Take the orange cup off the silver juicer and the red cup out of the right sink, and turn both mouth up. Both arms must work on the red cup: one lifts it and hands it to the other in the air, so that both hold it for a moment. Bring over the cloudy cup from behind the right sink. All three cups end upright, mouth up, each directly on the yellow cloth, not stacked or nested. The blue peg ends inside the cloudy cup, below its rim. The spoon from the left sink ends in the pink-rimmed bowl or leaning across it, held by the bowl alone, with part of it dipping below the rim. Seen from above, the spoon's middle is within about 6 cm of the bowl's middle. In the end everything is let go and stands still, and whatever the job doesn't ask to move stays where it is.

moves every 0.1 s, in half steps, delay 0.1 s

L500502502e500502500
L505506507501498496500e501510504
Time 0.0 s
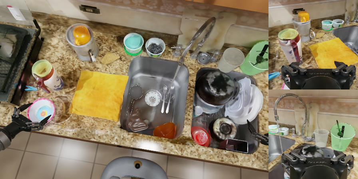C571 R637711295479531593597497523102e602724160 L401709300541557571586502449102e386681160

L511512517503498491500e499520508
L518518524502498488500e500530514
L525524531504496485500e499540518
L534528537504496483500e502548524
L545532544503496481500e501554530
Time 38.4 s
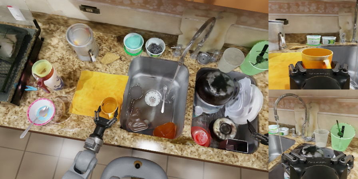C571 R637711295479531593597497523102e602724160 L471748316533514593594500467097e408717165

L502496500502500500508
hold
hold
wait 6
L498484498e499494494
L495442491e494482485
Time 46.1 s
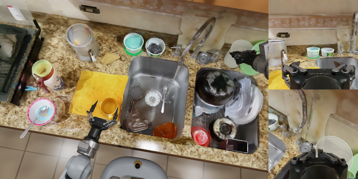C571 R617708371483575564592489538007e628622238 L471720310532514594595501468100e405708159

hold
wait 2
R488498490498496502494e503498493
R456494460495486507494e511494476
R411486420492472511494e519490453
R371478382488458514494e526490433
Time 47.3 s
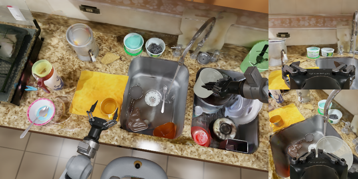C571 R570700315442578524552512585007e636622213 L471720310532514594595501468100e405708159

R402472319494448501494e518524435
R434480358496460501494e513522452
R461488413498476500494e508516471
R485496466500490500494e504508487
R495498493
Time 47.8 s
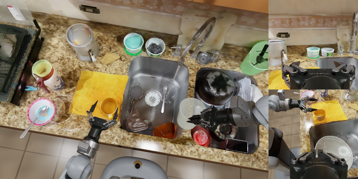C571 R555697285438578503524516596007e639626202 L471720310532514594595501468100e405708159

hold
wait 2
R500500510502502498494e499496504
R501506534505504493494e492482526
R498516567506504487494e480464558
R488526597509502480494e467454592
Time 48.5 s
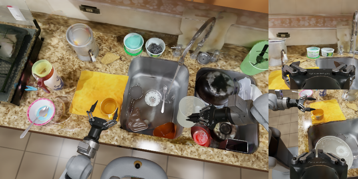C571 R555698292442581507527511596007e636624209 L471720310532514594595501468100e405708159

R467536618513500480494e453454620
R433544631515496481494e439466643
R395556633516494485494e424486663
R349564626515490494494e411512671
R309570604514486502494e400540671
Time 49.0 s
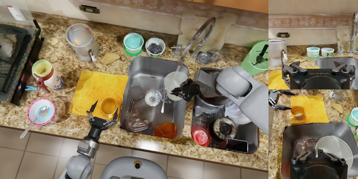C571 R529711328453586519524492597007e618621245 L471720310532514594595501468101e405708159

R281568578511486508494e392564658
R268562547508488515494e391580638
R277552522505490519494e395588611
R304540501501492520494e409582582
R349526492498496516494e427566555
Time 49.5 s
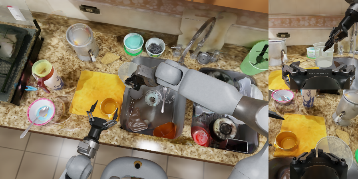C571 R476724336440577519517488598007e597635273 L471720310532514594595501468101e405708159

R408512494500498510494e456542531
R463504497e483518511
R494500503
hold
hold
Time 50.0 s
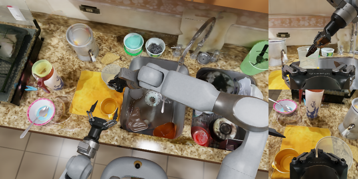C571 R468725335437576519516489598007e590641279 L471720310532514594595501468101e405708159

hold
R500510502
R500516502
R500520500
R500518500
R500518500498502500494
R500518500
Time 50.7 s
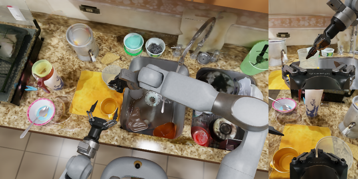C571 R469728336437575519517489598007e590643279 L471720310532514594595501468101e405708159

R500518498
R500510498
R500504500
hold
hold
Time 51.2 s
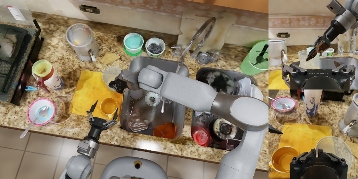C571 R469730336437575519518490598007e590644279 L471720310532514594595501468101e405708159

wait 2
R500502500500498500524
R500502500500500500524
R500502500500500500519
R500500498500500500506
hold
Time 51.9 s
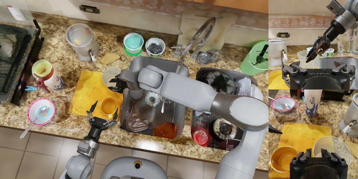C571 R468731336437575519517490598029e590644279 L471720310532514594595501468101e405708159

hold
hold
R521460491500498500516
R540418484502498500516
R541386492504500501540
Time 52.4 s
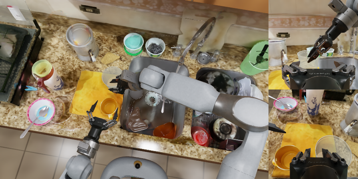C571 R473724334437576519517490598043e592640277 L471720310532514594595501468101e405708159

R531384491502498502540
R514430496502498500540e509444476
R505472503502500500530e497466490
R502502500500500498518
R500500500500500500508
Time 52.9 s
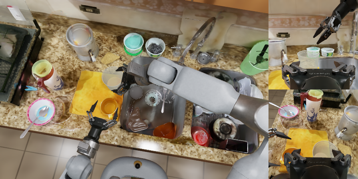C571 R477709333437575519516489598101e597630272 L471720310532514594595501468101e405708159

hold
hold
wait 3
R510506500502498498500e504498497
R535524501505494491500e509488491
R572546497509490482500e515478481
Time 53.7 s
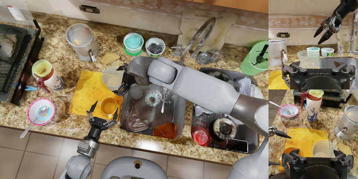C571 R481712333440577519512485598101e599627270 L471720310532514594595501468101e405708159

R610566493512484474500e524466472
R645580484511480468500e527460464
R678588471508476462500e532454455
R707590453504472457500e533452449
R726584431497470456500e534454444
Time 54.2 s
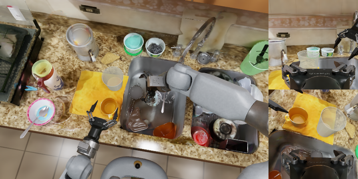C571 R517731327460590516486477596101e604619262 L471720310532514594595501468101e405708159

R735574412489472457500e533456440
R733562396484474458500e530460443
R717546386480476461500e526466445
R693532386479478467500e524472448
R658518395480484475500e520478457
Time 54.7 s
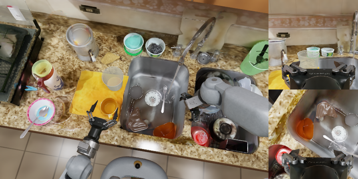C571 R574745302494600496456500590101e611610249 L471720310532514594595501468101e405708159

R617510416483490480500e515484465
R567504447490494489500e509492480
R523502478e505496491
R505500495
hold
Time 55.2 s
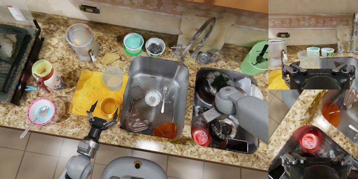C571 R590746290503599488452512587101e613607243 L471720310532514594595501468101e405708159

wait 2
R506508499502496498500e498502502
R518528499506490497500e497504509
R529552492508480497500e498510514
R535570477508472497500e497514519
R525578464508466499500e497516521
